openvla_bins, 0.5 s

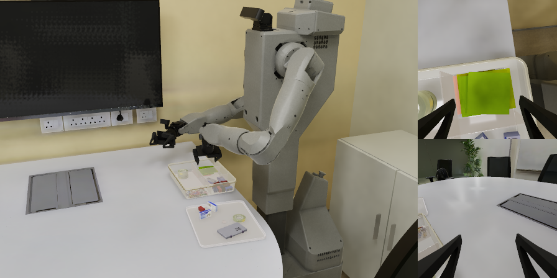R -255 28 2084, -42 40 -82, -91 -14 40, 74. L -12 111 2084, -6 68 73, 97 -13 20, 87. Camera 888, 0 -94 -34

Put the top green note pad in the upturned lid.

128 128 128 128 128 128 210 128 139 132 122 128 128 248
